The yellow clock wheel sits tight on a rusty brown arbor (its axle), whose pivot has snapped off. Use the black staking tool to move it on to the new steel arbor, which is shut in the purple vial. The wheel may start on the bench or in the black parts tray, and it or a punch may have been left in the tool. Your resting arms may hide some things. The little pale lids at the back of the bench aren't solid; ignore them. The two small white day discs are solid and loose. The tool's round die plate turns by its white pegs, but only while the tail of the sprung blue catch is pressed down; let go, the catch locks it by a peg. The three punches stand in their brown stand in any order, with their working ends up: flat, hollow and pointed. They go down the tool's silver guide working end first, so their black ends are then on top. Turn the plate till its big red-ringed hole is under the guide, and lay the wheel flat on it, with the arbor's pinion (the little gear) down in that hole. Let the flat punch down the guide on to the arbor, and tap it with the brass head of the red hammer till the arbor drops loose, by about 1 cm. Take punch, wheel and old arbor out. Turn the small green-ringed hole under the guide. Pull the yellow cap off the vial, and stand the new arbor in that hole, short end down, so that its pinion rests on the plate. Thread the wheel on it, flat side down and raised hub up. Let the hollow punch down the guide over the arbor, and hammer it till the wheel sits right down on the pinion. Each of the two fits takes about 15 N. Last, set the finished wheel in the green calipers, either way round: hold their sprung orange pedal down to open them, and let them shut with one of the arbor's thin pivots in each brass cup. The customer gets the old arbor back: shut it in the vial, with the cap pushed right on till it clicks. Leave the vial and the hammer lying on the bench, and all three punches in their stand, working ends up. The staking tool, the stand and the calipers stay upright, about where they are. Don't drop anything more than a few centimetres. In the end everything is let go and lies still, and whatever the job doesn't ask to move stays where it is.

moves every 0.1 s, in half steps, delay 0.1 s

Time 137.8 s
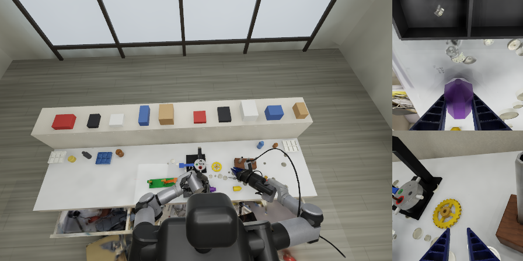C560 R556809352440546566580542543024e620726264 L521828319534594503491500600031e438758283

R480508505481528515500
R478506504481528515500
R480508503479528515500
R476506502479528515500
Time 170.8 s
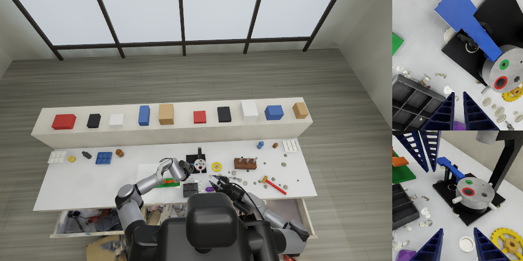C560 R519810336429534562559480578038e607750249 L487812343522595524564468570012e416740291

R469498512495534508494 L472498524521528513500
R471500512494534506500 L474498524523528516500
R471504512490534505500 L478496523523528516500e487500491
R469504510488534505500 L479498519523526516500e487502489
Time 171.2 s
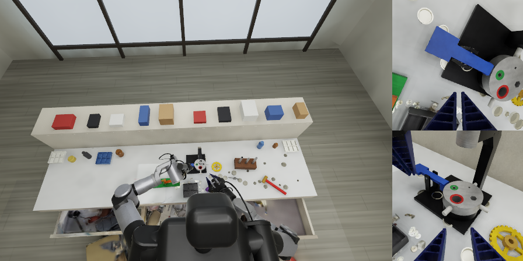C560 R514810340447534578578485560031e598758245 L481811349518592535580466549008e412737290

R471506510486532503495 L479502515521524515492
R471508508484530503495 L481502515521526517492
R472510506482530503500e422534497 L483502515523526518500
R472512502478528502500e418530498 L485502515523526520500
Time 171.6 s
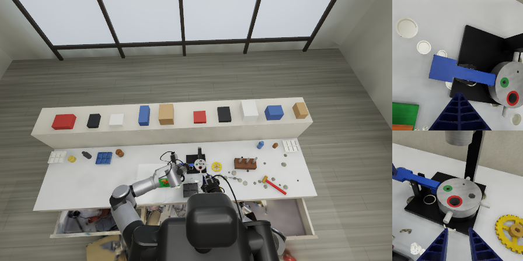C560 R509812342466542584591492540027e585765246 L476811354514587548592470527000e410737289

R478512496474526502500 L485504511521524521500
R482508495476524504500 L487502511519522519500
R486502497486514503500 L494500506511514511500
R494500500494504500500e500500524 L496502504511512511500
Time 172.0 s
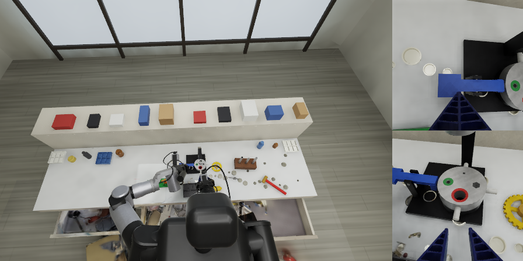C560 R505814341480556581597500524027e571770247 L473811357511581558598481508000e409737288

Re514496525 L496502506513514515500
L496506502511514513500
L500502500508508507500e499512490
L498502500507508509500e501514490
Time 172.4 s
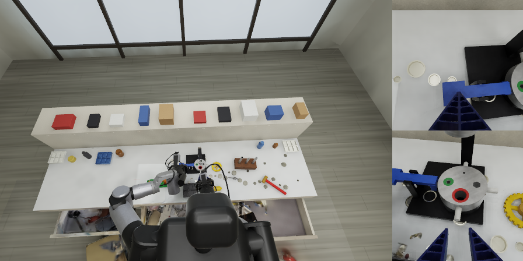C560 R505814341481557580597499523027e571770250 L471811359509576564599490498000e408737287

Re513496515 L498502504511510511500
Re515496517 L498504502511510513500
L500506498507510511500
L502502498504506504500
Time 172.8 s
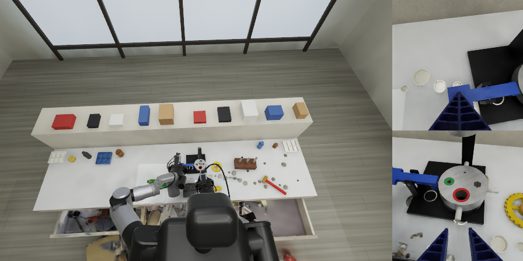C560 R505814341481557580597500523027e572769252 L470811360508571570600498491000e408739286

hold
hold
hold
hold
